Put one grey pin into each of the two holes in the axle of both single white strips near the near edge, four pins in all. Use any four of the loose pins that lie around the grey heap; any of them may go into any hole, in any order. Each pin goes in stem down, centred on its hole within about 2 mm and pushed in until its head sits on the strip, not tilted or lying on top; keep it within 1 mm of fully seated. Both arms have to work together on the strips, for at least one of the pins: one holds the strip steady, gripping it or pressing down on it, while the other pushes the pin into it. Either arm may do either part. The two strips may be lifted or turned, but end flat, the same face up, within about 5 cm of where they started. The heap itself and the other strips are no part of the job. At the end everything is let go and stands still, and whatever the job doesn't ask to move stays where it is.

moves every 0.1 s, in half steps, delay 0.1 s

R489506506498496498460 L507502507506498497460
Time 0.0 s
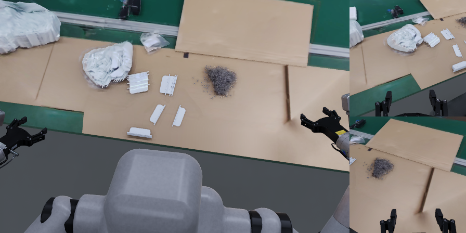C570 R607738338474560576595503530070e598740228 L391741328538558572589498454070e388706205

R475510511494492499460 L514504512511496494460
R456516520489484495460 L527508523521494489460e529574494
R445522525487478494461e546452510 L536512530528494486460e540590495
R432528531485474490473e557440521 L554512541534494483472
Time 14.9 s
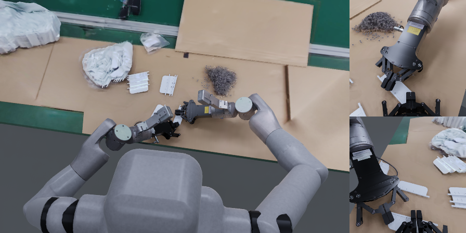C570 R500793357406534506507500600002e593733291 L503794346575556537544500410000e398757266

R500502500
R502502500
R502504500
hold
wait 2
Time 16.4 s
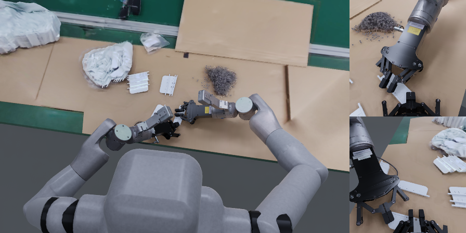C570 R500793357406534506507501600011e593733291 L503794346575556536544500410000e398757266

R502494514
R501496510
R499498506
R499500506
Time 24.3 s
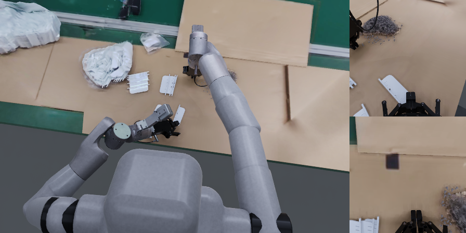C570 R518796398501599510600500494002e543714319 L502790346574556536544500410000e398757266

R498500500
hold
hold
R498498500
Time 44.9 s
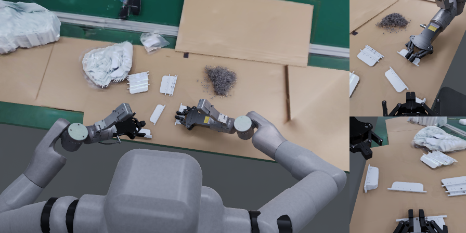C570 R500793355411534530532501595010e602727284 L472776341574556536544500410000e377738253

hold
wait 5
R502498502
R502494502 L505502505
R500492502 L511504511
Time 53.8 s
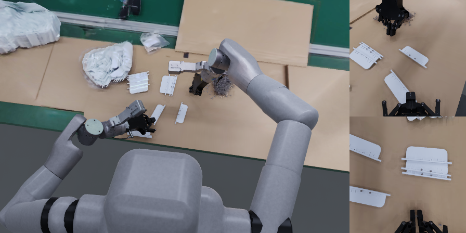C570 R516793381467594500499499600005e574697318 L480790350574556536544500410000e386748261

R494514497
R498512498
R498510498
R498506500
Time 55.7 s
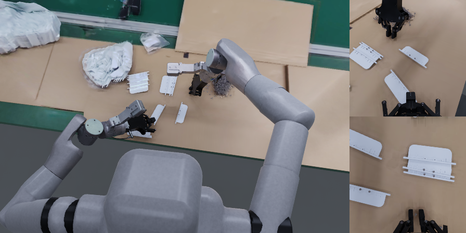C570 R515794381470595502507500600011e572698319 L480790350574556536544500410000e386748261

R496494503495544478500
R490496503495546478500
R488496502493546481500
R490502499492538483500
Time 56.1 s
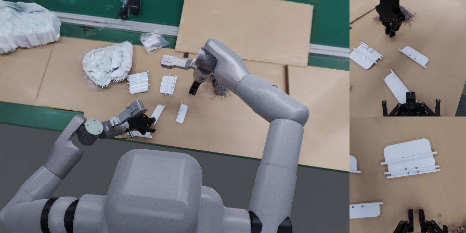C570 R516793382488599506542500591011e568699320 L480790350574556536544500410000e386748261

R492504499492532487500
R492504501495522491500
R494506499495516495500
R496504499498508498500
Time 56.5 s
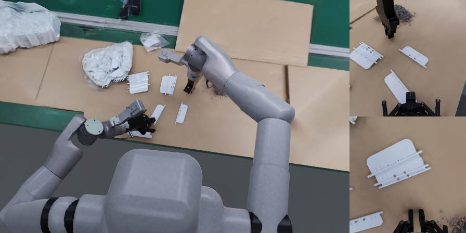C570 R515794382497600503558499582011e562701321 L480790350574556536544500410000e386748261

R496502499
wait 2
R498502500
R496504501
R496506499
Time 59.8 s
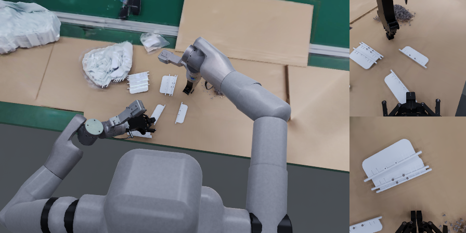C570 R515796382497600503558499582002e559699322 L480790350574556536544500410000e386748261

hold
R500498502
R502494502e490482503
R504480499e498470502
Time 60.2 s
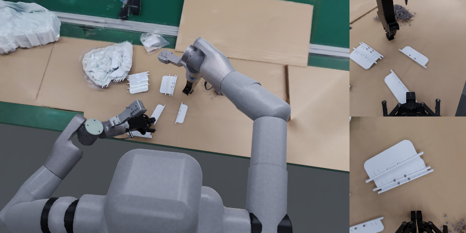C570 R514797381496600502559501581002e559697322 L480790350574556536544500410000e386748261

R508464499
R510464497
R514470496
R508482497
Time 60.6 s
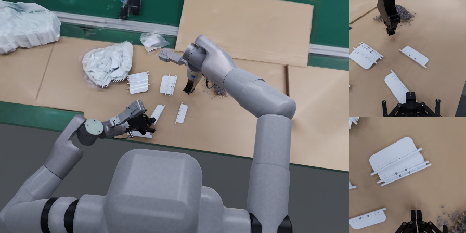C570 R516791380497600502558500582002e561693322 L480790350574556536544500410000e386748261

R504492499
hold
hold
hold
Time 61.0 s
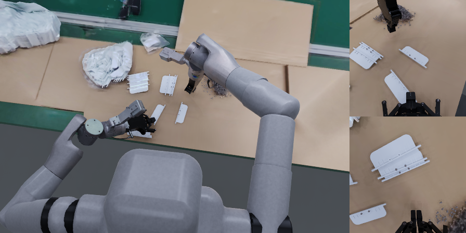C570 R516790380497600502558500581002e563692322 L480790350574556536544500410000e386748261

hold
R494496497503500504500
R487492494505498509500
R478492485511494519500
R473494481515494524500
R468498470516492530500e572498476
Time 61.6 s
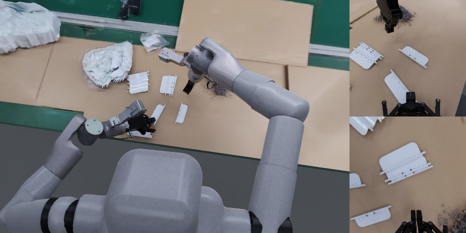C570 R511787379485598511555499583002e571692319 L480790350574556536544500410000e386748261

R463498467519490534500e573502470
R470496468518490532500
R465498466517490534500
R465504464517490536500
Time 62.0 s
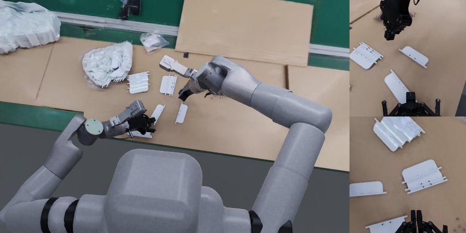C570 R502786374460589523548499587002e585695313 L480790350574556536544500410000e386748261

R465506464517492536500
R467510464515492536500
R465510462513490537500e535554463
R467512462513490535500e528560464
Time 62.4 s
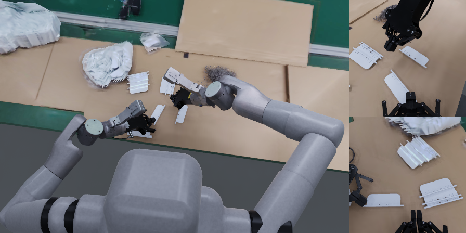C570 R494785368436570531542498591002e593702307 L480790350574556536544500410000e386748261

R465514462513492537500
R467520462511492537500 L500506502
R469524466509492535500 L500510502
R476528471506492527500 L498514500
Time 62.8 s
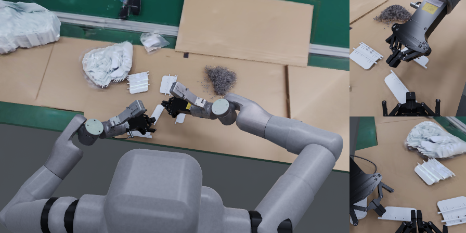C570 R487785363419549532536499593002e596712302 L480791350574556536544500410000e386748261

R476528475505494524500 L498514500
R483526482504496516500 L500510500
R490530485501498508500 L500506498
R493518493
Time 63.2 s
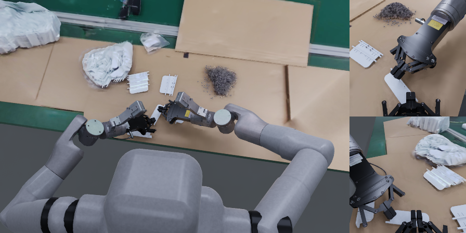C570 R483789359411534531533499594002e593720300 L480793350574556537544500410000e387749261

R497510494
R497504496
R498504498
R500504498
R499502496
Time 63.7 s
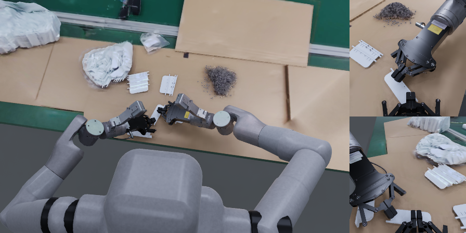C570 R483790359411534531533500594002e593721300 L480793350574556537544500410000e387749261

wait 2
R500504498 L500504498
R500508500 L500506498
R500510500 L500508498
R500508500 L500506500
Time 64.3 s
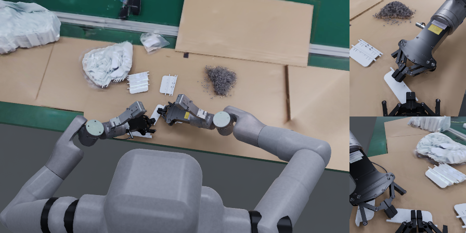C570 R483792359411534531533500594002e592721300 L480794350574556537544500410000e387749261

R500506500 L502506500
R500504500 L502506498
R500504500 L500506498
R500504500 L500506498
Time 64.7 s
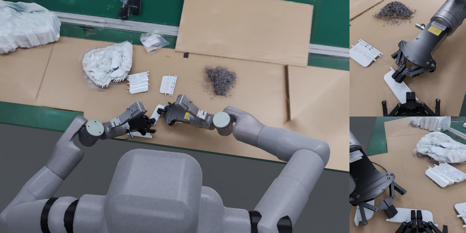C570 R483792359411534531533500594002e592722300 L480794350575555537544500410000e387749261

R500504500 L500506498
R500504498 L500506498
R500502500 L500506498
L500506498
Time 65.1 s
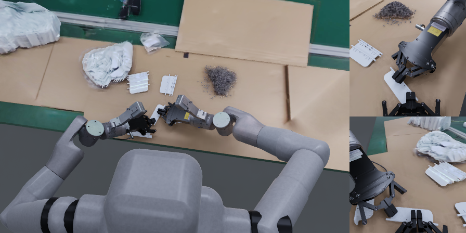C570 R483793359411534531533500594002e592722300 L480794350575555537544500410000e387749261

L500506498
R502500502 L500506498
R502500500 L498506498
L498506498
R500500500 L498506498
L498506498
R500502500 L498506498
R502504500 L498506498
L498506498
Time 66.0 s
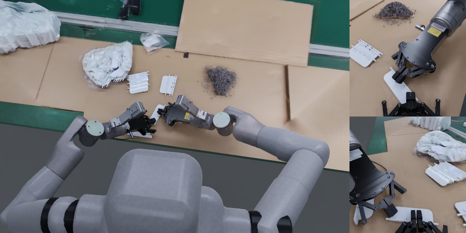C570 R483793359411534531533500594002e592722300 L480794350575555537544500410000e387749261

L498506498
L498506498
L498506498
L498506498
L498506498
L498506498
L498506498
L498506498
L498506498
L498506498
L498506498
L498506498
R500500500 L498506498
L498506498
R500498500500500500509 L498506498
R500498500500500500509 L498506498
R500500500500500500507 L498506498
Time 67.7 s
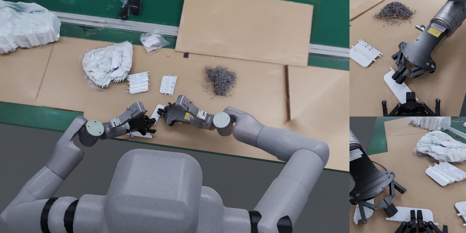C570 R483793359411534531533500595008e592722300 L480794350575555537544500410000e387749261

L498506498
L498506498
L498506498
L498506498
R502496502 L498506498
R506490501 L498506498
R507490507 L498506498
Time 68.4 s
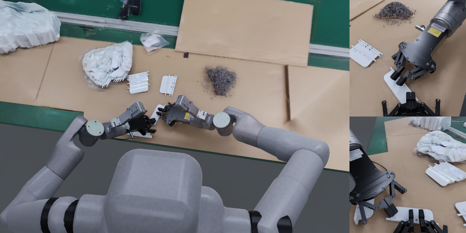C570 R483793358411534531533500595010e592722300 L480794350575555537544500410000e387749261

R508492513 L498506498
R504494514 L498506498
R502496512 L498506498
R499496508 L498506498
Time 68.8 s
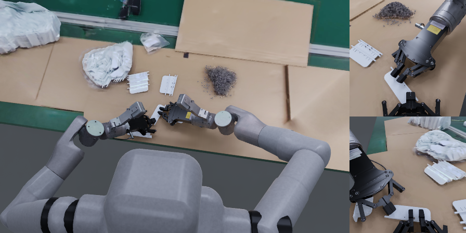C570 R484793359411534530532500595010e592722300 L480794350575555537544500410000e387749261

R499498508 L498506498
R501500506 L498506498
R501500506 L498506498
R501500506 L498506498
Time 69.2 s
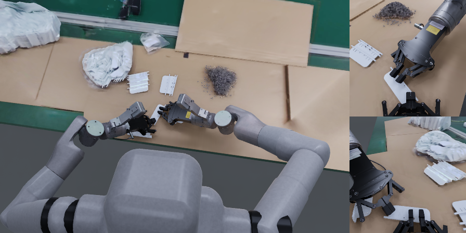C570 R484793360411534530532500595010e592722300 L480794350575555537544500410000e387749261

R501500506 L498506498
R501500506 L498506498
R501500506 L498506498
R503500506 L498506498
R503500506 L498506498
R503500506 L498506498
R503500504 L498506498
R503500506 L498506498
R503500506 L498506498
R503500504 L498506498
R503500504 L498506498
R503500506 L498506498
R503498506 L498506498
R503496504 L498506498
R503494504 L498506498
R503492506 L498504498
R501486506 L498504498
R501482506
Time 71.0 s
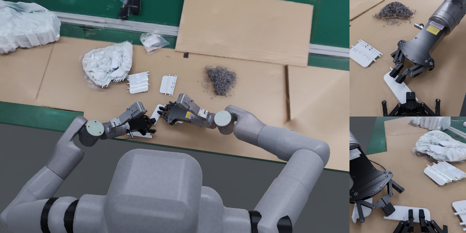C570 R484793360411535530532500595011e592721300 L480794350575555537544500410000e387749261

R512472517497506492500 L498502498
R524464529496510484500 L498500498
R539462547493516475500 L498496498
R546466554488520467500 L498492498
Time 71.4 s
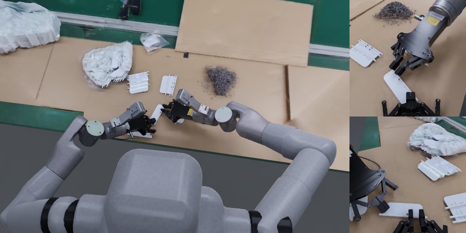C570 R490792364420549534540502592011e595715301 L480794350575556537544500410000e387749261

R546464558487520465500 L500488502500504500500
R544466559487520465500e496464517 L503484506502510500500
R542472559484520468500e485474522 L504480516502518500500
R538476556482520470500 L505478522504524499500
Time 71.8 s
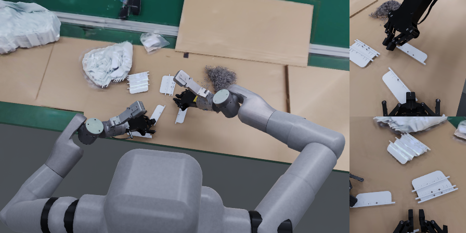C570 R502790374443574536554502584011e594707305 L481793349577557530537498407000e387748265

R540482561482520468500 L504478532504530499500
R538484561480520470500 L506480533504534499500
R539488563478520471500 L507478539504534499500
R540494561478520471500 L511478535504536497500
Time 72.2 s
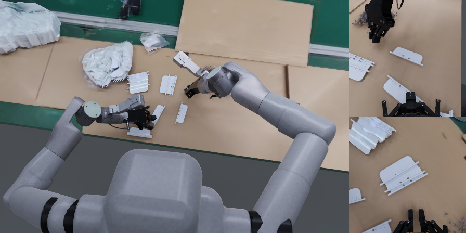C570 R514791384469591527567501574011e585703312 L481792353582557510513498401000e389747278

R529498555481516478500e422488539 L509480537504536497500
R520502544484514484500 L509482537504534497500
R512508531490510489500 L511482537504534497500
R501510522495504495500 L511486535504534497500e538462590
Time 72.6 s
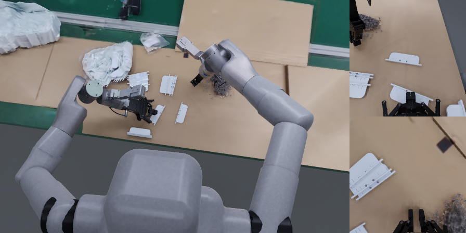C570 R521793391485598516575500566011e572701318 L482791358582556488486498401000e396744294

R496504513 L510488531504528497500e529452581
R493498507 L504492528504524501500
R490496503e493482505 L507492519504516499500
R490496503e491478505 L504496516504510501500
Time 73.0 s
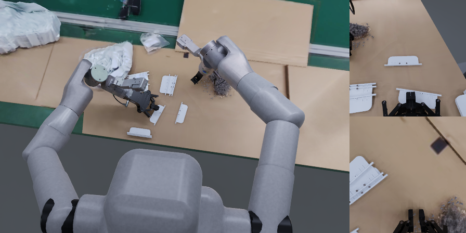C570 R521795392486598514576502565011e568701320 L483791362579556475470499405000e402737306

R495490509 L505496507
R493488509 L505492505
R494494501 L504488503
R496498501 L506488503
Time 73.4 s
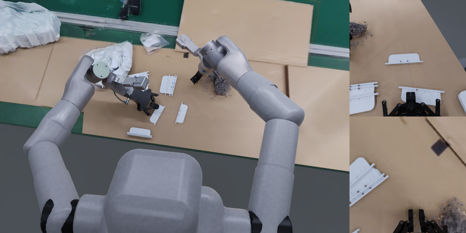C570 R521794393486598515575500566011e567699320 L483792362578557473468499405000e403735309

L504488503
L504488503
L504492501
L504494499
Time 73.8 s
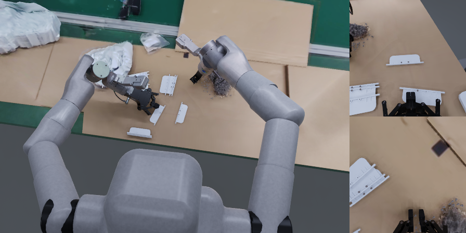C570 R521794393486598516575500566011e567699320 L484791363578556473468500405000e403734310

L502496500
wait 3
R502504498
R503506496
R503510496
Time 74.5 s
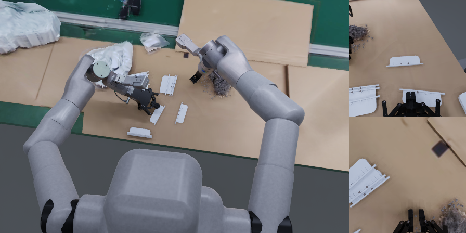C570 R521794393486598516575500566011e567699320 L484791362578556473468500405000e403734310

R503512496
R503510496
R504508497e492490503
R502508500e490488503
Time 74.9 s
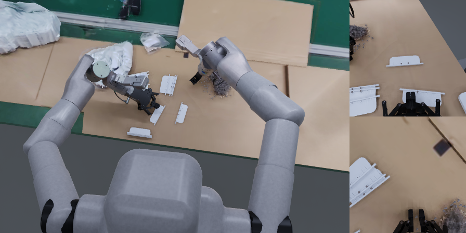C570 R521796392485598515576502565011e567699320 L484791362578556473468500405000e403734310

R504502503
R502502500500500498495
R502502498500500498495
hold
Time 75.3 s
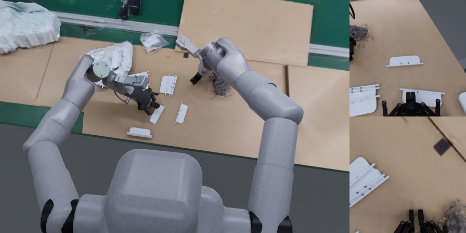C570 R521796393486598516575500566005e566698321 L484791362578556473468500405000e403734310

R500502498
R500502498
R500504500
R500500500500500500507e494488503
R502498498e496484503
hold
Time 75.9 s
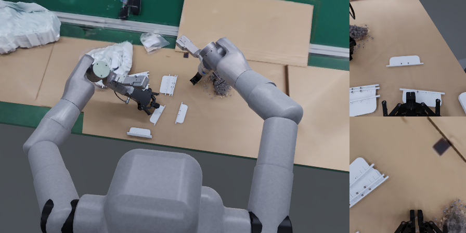C570 R521796393486598516576501565005e565697321 L484791362578556473468500405000e403734310

hold
hold
hold
R500496502500500500514
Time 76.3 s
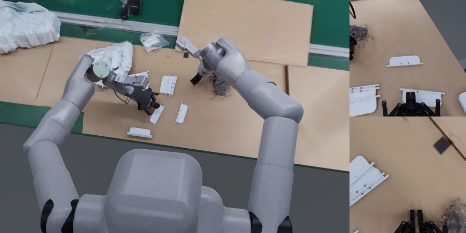C570 R521796392486598515575500566005e565696321 L484791362578556473468500405000e403734310

R498496502500500500506
R500492500
R500488500
R502486498500484500500
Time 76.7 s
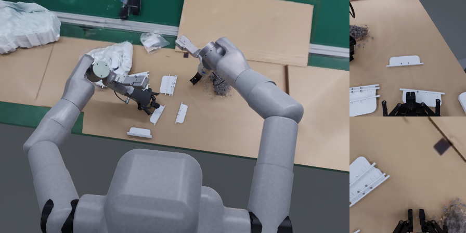C570 R521794392487598515575500566012e565695321 L484791362578556473468500405000e403734310

R503488496500468500500
R507492493500454500500
R505492491500442500500
R509494493502438498500
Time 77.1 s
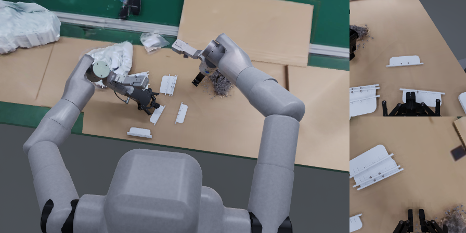C570 R521793390481598509549501587012e564692321 L484791362578556473468500405000e403734310

R509494493502438498500
R509498489502440498500e502516500
R509498491502440498500e504524499
R504504485496442503500
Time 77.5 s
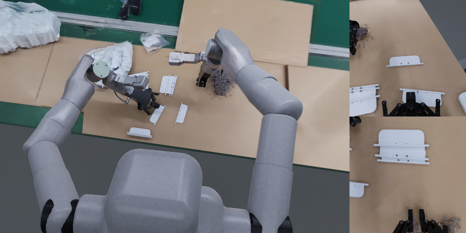C570 R522792388479598501503499600012e562691322 L484791362578556473468500405000e403734310

R510508487498440500500
R507508489500448500500
R507508491500458500500
R505510495500472498500e494526499
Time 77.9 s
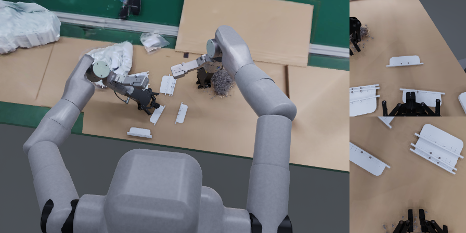C570 R523792385480598493464499593012e560695322 L484791362578556473468500405000e403734310

R505512495500482498500e496526499
R495510495499492504500
R502506498
hold
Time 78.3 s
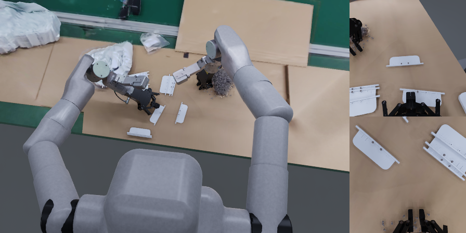C570 R524794385481598491456499590012e559698322 L484791362578556473468500405000e403734310

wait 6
R500502500
R500504502
R500506502
R500508500
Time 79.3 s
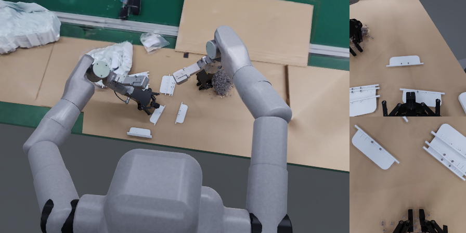C570 R524794385481598491456500590012e559699322 L484791362578556473468500405000e403734310

R500508498
R500504500
R504502503
R507502505
